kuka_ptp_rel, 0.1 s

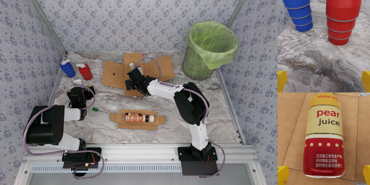R joints 43 118 82 -15 21 22, 419 12 74, 67 15 -73, 23 -97 1, 93. L joints 1 89 20 42 -15 -6, 369 357 69, 86 29 -42, 30 -95 -3, 93. Camera -112 -1 853, 50 0 -87, 0 -100 -1

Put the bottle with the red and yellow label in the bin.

R: PTP_REL {A1 -0.12, A2 1.11, A3 0.14, A4 0.87, A5 -0.01, A6 -0.01}
